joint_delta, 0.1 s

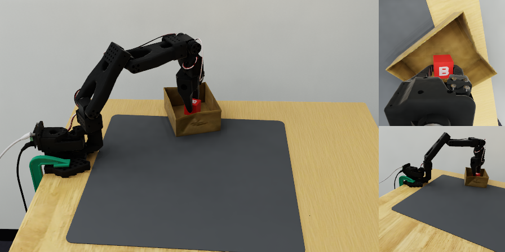R joints -30 39 -40 86 39, 235 141 43, 6 4 -100, 40 91 6, 29. Camera 192 -782 602, 3 83 -56, 100 -4 0

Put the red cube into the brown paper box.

R500501533466500471
